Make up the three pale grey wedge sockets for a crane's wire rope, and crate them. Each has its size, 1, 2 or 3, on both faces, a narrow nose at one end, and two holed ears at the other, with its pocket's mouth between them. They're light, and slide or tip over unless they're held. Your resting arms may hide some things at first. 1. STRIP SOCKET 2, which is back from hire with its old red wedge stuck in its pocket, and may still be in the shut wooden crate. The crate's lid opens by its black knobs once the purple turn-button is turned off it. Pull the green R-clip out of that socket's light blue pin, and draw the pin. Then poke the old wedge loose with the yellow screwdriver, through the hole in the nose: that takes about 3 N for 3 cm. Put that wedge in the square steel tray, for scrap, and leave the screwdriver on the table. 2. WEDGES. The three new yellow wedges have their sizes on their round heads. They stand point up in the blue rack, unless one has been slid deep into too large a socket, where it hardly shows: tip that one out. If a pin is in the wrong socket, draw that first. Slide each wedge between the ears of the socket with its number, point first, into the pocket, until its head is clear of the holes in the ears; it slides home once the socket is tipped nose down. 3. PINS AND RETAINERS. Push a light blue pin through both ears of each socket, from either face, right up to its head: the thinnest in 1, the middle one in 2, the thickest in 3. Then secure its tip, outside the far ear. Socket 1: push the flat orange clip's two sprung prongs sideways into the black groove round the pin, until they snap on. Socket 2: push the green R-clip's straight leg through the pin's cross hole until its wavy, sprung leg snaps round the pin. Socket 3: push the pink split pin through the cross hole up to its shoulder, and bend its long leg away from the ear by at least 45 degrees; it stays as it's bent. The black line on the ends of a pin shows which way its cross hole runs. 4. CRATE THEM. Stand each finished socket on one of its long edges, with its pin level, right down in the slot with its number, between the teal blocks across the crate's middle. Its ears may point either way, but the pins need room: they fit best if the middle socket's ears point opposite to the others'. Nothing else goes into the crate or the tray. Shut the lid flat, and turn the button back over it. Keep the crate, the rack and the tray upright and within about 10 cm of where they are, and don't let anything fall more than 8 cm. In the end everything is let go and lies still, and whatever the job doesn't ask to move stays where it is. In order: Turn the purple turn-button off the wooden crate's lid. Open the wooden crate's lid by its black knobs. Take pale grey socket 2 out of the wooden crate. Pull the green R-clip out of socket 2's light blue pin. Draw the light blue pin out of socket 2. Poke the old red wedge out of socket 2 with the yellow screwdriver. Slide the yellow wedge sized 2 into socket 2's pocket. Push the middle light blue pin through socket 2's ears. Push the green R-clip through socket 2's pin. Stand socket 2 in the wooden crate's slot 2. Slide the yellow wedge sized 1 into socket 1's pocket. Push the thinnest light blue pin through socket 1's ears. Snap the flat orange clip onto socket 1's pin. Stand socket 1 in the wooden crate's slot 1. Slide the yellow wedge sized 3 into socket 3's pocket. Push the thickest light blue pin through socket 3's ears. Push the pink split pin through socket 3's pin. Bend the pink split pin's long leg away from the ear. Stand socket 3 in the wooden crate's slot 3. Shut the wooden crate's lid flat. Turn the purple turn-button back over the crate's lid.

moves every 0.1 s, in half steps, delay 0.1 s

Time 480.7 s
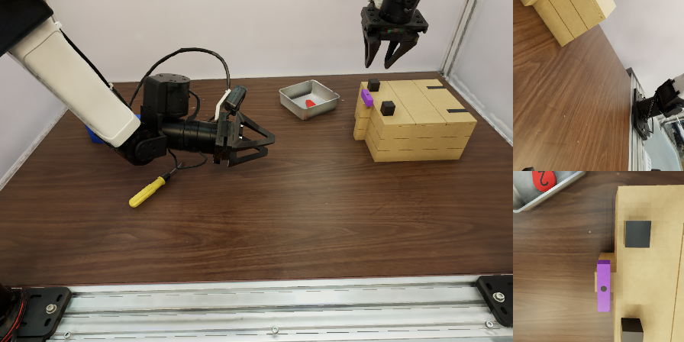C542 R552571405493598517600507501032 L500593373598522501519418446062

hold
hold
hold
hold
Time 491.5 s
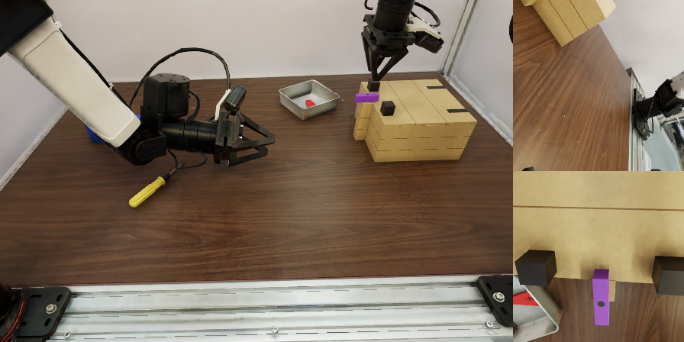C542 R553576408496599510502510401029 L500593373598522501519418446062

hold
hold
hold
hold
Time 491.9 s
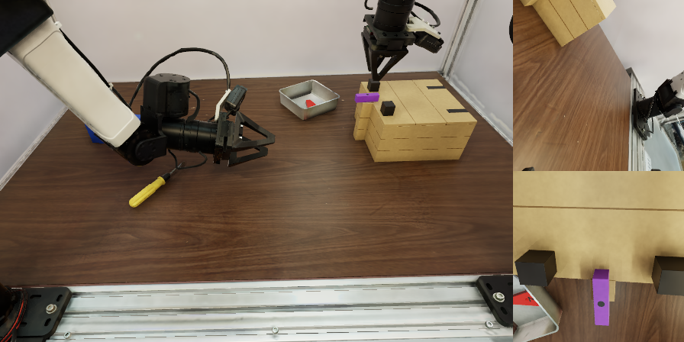C542 R553576408496599510502510401029 L500593373598522501519418446062

done
